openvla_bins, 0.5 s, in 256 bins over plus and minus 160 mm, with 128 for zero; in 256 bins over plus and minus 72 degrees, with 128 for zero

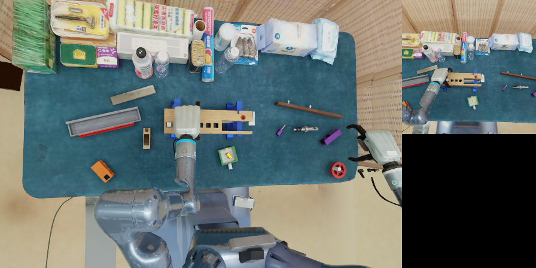R 522 33 825, -55 1 83, -10 -99 -6, 98, tips -26 71 139, -34 154 141, -40 78 98, -55 78 85, -68 79 71. L -9 -40 804, 31 4 95, -1 -100 5, 97, tips -2 73 141, 11 154 148, 17 79 86, 33 80 75, 51 81 70. Camera 948, 20 -4 -98

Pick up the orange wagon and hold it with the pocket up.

128 128 128 128 128 128 252 128 128 128 128 128 128 128 128 128 128 128 128 128 128 128 66 137 78 132 119 140 252 128 128 128 128 128 128 128 128 128 128 128 128 128 128 128
